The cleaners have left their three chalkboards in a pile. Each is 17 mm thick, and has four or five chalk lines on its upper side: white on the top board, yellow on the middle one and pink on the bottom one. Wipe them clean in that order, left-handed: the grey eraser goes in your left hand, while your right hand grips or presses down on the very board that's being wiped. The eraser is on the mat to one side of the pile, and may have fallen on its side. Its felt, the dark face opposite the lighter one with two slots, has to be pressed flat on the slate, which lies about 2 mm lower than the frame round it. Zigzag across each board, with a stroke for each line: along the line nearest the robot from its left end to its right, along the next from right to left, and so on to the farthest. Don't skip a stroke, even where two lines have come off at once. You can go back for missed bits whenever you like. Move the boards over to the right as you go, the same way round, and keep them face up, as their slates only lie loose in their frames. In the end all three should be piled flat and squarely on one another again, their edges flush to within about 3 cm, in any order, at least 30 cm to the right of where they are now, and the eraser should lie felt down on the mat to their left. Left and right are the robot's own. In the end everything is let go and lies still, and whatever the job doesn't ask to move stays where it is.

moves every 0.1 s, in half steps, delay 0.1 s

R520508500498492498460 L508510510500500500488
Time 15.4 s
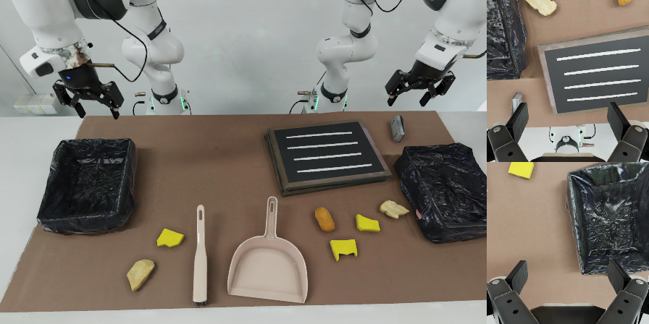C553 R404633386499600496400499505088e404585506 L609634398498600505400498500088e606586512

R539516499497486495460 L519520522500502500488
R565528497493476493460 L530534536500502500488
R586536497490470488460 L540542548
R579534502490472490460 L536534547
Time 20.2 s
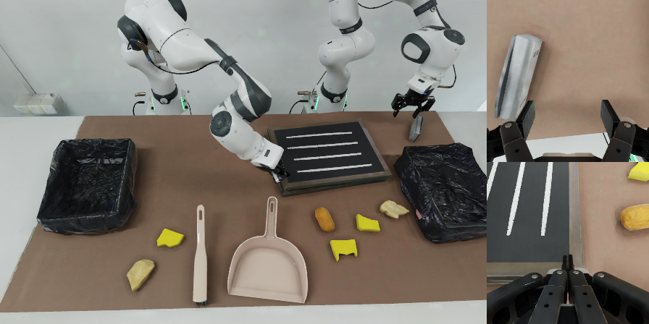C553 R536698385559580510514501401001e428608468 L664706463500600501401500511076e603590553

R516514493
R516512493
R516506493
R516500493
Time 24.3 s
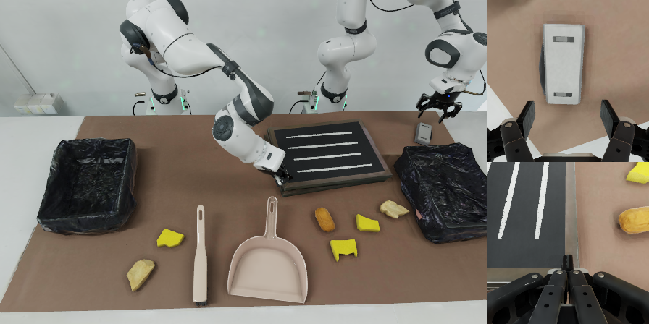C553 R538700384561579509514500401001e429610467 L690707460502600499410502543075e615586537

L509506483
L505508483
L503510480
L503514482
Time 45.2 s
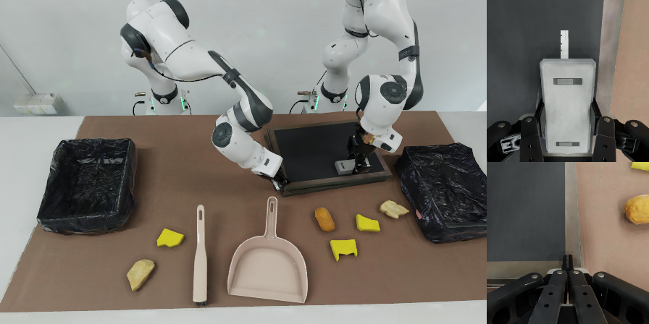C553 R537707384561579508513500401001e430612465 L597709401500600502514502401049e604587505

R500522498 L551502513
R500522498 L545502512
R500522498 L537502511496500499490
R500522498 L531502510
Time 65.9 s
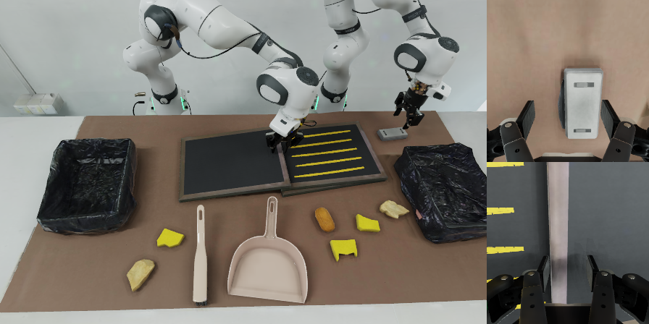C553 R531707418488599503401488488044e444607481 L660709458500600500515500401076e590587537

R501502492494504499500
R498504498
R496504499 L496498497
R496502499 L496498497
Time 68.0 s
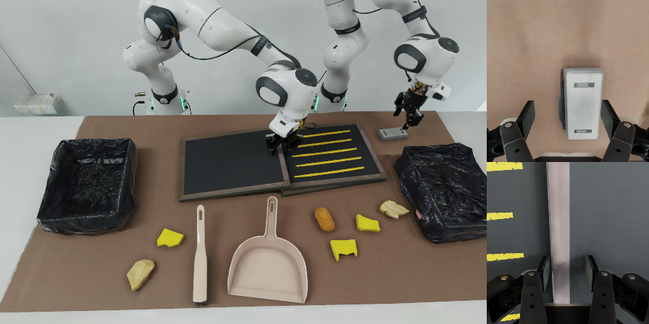C553 R532710418488599500401488490044e444607481 L660710458500600500514500401076e590587537

R505520497
R505516497498500500492
R505514495498500500492
R505512495498500500493
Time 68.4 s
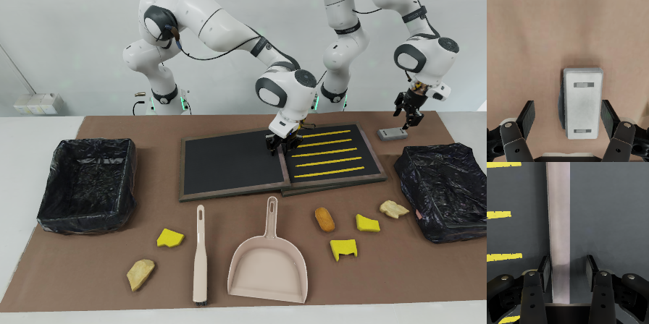C553 R531710418488599499401488490040e444607481 L660710458500600500514500401076e590587537

R504516499
R504516499
R504516499
R504516499
R504516499
R504516499
R504516499
R504516499500500500464
R504516499500500500464
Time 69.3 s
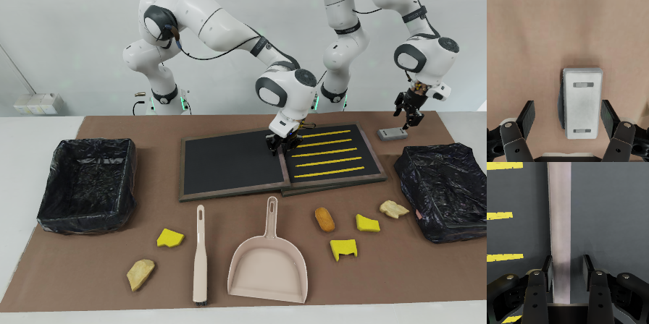C553 R532710418488599499401488490036e444607481 L660710458500600500514500401076e590587537

R502516498500500500465
R496522499502502502476
R496522499502502502476
R496522499502502502476
R496522499
R496522499
R496522499
R496522499
R496500499502502498490 L490510486500498500500
R496480499503502492490 L479518472
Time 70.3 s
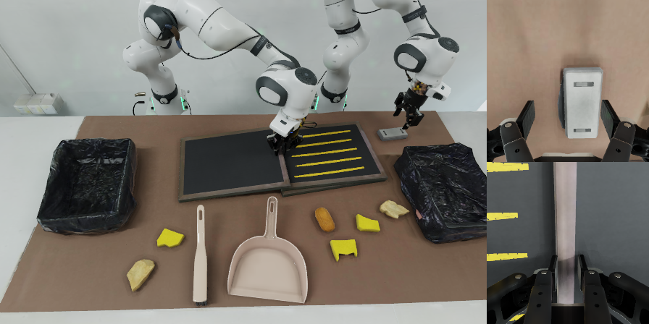C553 R533709418489599498401489489025e444606481 L659710458500600500514500401076e590587537

R480476497504502491490 L474538463500496500500
R464472496504502487490 L473558459
R446472495504502487490 L485568469
R431472498506500489490 L495574481
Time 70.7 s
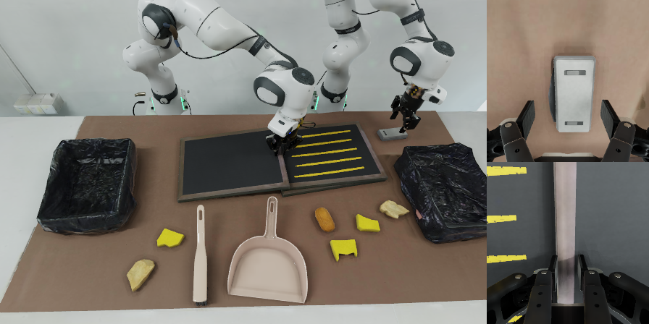C553 R531709417492600498401492490025e442605482 L655712454501600500516500401076e591587536

R424472503505498493490 L502558490
R426470507505498493490 L505542493
R429472510505498495490 L505528493500498502495
R431474512505498497490 L505520493500498502495
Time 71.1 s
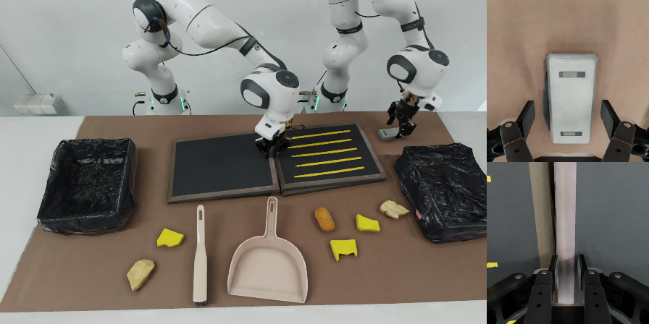C553 R521710414494600498401494491025e437601483 L654718453500600501516501401076e595586531

R437482511504498499490 L505516493498498502492
R443488510504496501490 L505516493
R450490507504496503490 L505516493500500502494
R455490504 L505514497
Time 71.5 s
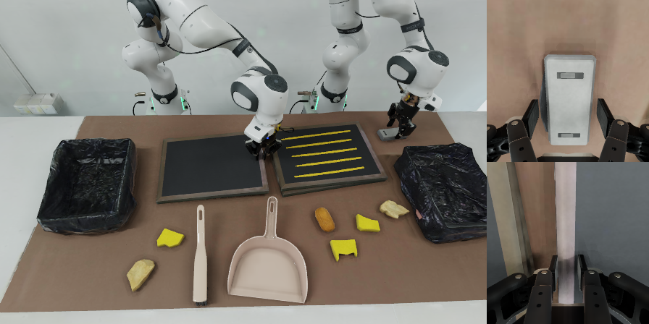C553 R513714415492600499401492491025e434599484 L654719452500600500517500401067e596586530

R467486500502498502490 L504510499500500500494
R476480498 L504502499
R484478497 L504498499500500500494
R489478494498498502490 L504494499
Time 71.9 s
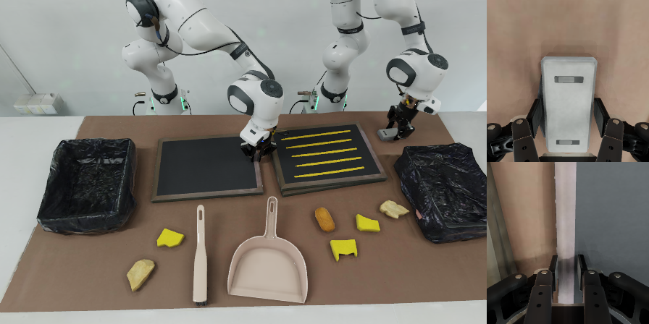C553 R510717416490600501401490491025e433599484 L654721452500600500517500401061e597585528

R491480494 L504494499500500500460
R491484492 L502494500500500500460
R492488490497498504490 L500496502502500500460
R490492490 L499498504502502500460
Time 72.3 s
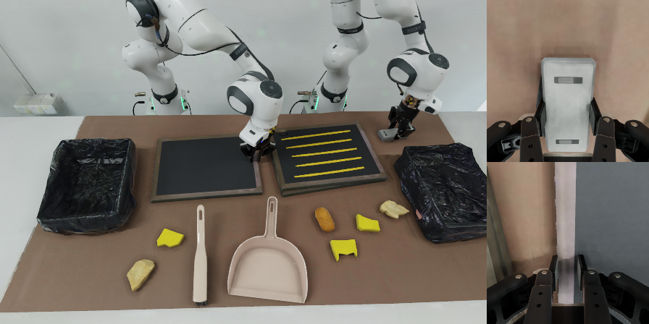C553 R509718416490599501401490491025e433599484 L655720451500600499517499402049e597585528

R490492490497498504516 L499498504502502500460
R490492490497498504516 L499498504502502500460
R490492490497498504516 L499498504
R493492493497498504508
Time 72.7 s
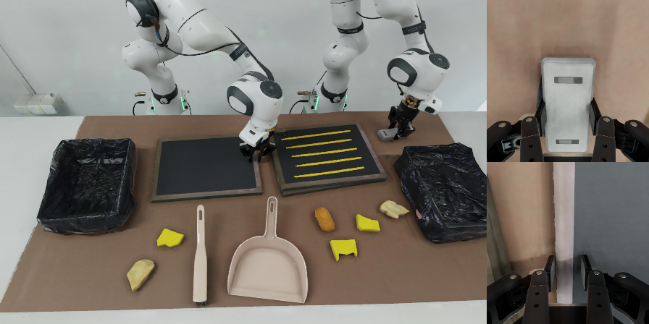C553 R508718416489599500401489490041e433599484 L655720451499600500517500402049e597585528

R501488496
R504488499
R504488501
R504488499
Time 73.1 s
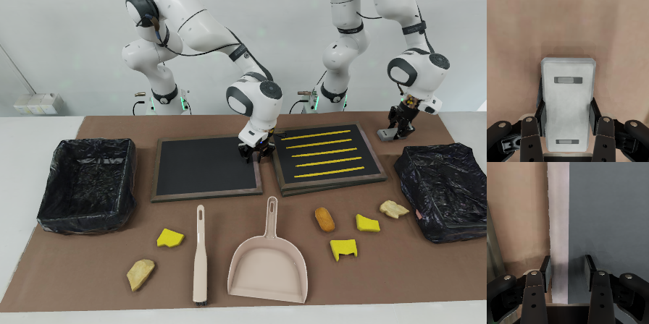C553 R507718415488599499401488490040e433599484 L655720452499600500517500401049e597585528

R502488498
R500490498
R498494502
R498480502499486496500 L502488502
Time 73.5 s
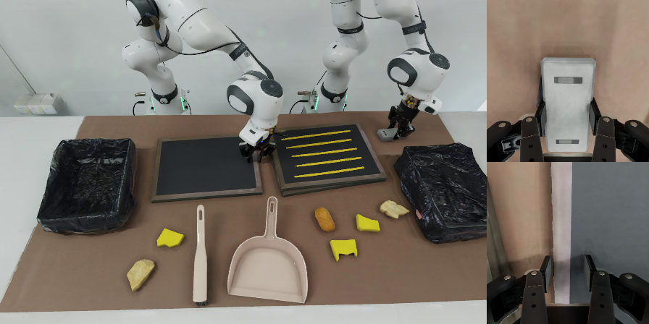C553 R508717415488599498401488490040e433598485 L655720452499600500517500401049e597585528

R500464502494470489500 L502478502
R502444500491458482500 L502466500
R499434504490452478500 L502454500
R505440495490450476500 L502446502
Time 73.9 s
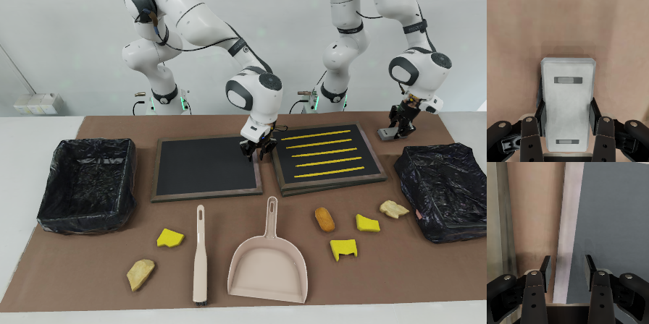C553 R509711413492600494403491477040e432596487 L655718451499600501516501401049e596585529

R515448486490450474500 L501440504
R532472471493450472460 L495434503
R546494457493450472460 L489432504
R554510449495450473463 L469440503
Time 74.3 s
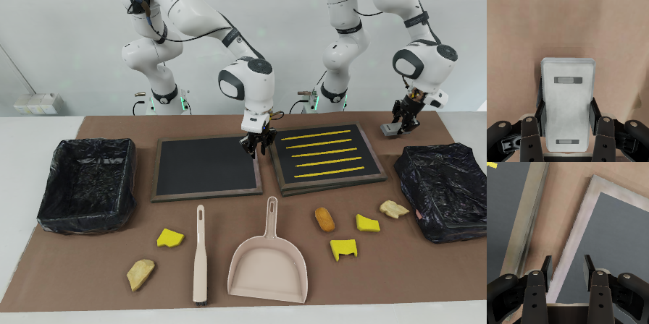C553 R513701408506599486414499450022e427593491 L655709451499600502516502401049e592587534

R561518444495450473479 L451450501
R565522441495450473494 L429468498
R570520437495450473500 L412482493496500499490
R570518437495450471500 L400494492494498501490
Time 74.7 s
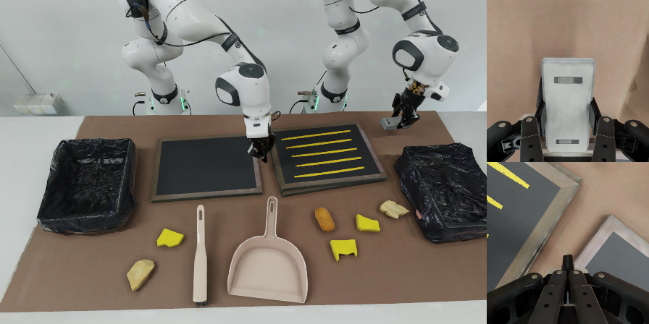C553 R518702402518597485428503431001e427594488 L650703452499600503515503401049e588588540

R568516437495450471500 L396500494493498503490
R564514438493450470500 L397502498493496503490
R561512442493452470500 L399502498493496503490
R558512445493452468500 L401500499493496503490
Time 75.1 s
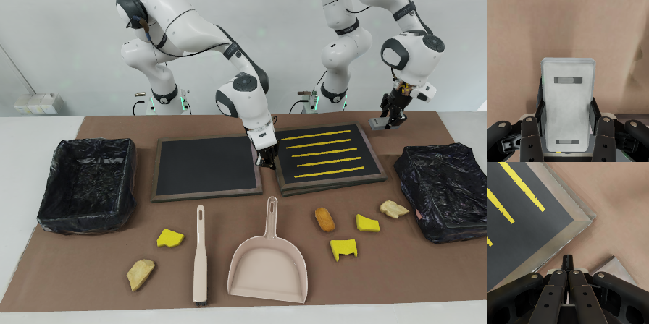C553 R525703395531594487450505414001e427599480 L637703450498600502513503401049e584591545

R554510449493452468500 L401500499494496501490
R549512452493452468500 L402500501494496501490
R547512453493452468500 L404500501494496501490
R539516462494452466500 L408502502493496503490
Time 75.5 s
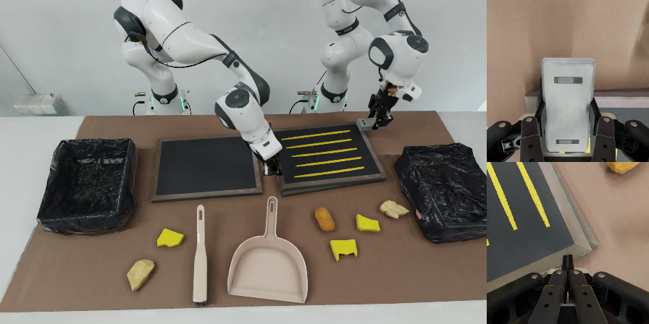C553 R530704390543590493475505403001e425604472 L624703449498600502512503401049e583593551

R534518469494454466500 L414502501493496503490e482526546
R527518476494454466500 L420502502495496503490e485524540
R522514480494454464500 L427502501495496503490
R519510483499468471500 L435506503495496503490
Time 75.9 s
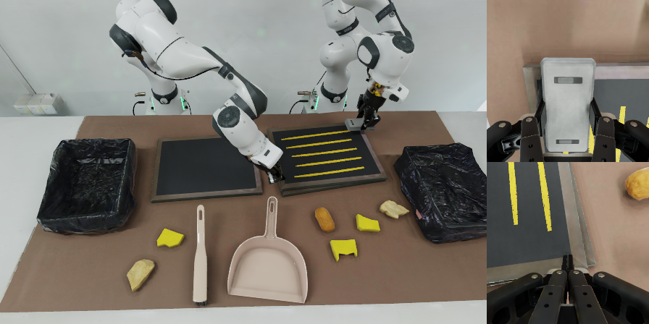C553 R533707387552585502502501400001e421610464 L613703449497600502511502401049e581595555

R515506484502484478500 L439510501493496503490
R515500486505496483500 L453510502493496503490
R516498491504500487500 L463518502494494501490
R514496490504500489500 L473522501494494501490
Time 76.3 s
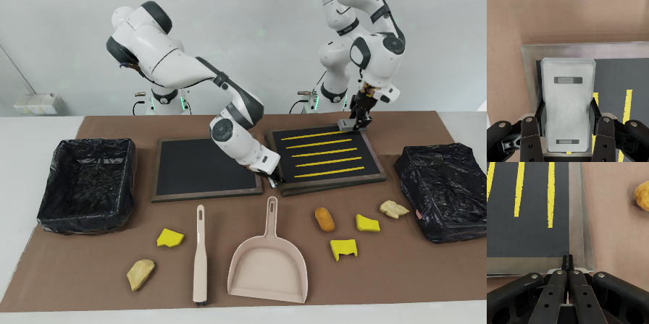C553 R534710387557582506513499401001e418614459 L607704449497600503510503401049e581595556

R512496490504502489500 L478522500494494501490
R510498488504502489500 L482524499494494501490
R510502488504502489500 L482524497493494503490
R510502488504502489500 L485524495493494503490
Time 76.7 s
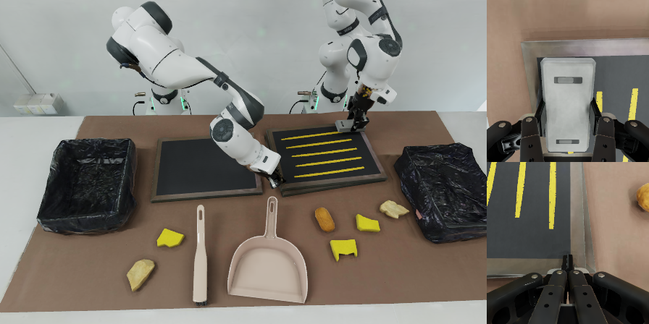C553 R534711387557582507513499401001e418615459 L606706450498600503510503401049e581596556

R510506488504502489500 L483524495493494503490e496502499
R511508486504502489500 L483524495493494503490e494500497
R511508486504502489500 L485524493493496503490
R511510486502502488500 L491524494495496503490
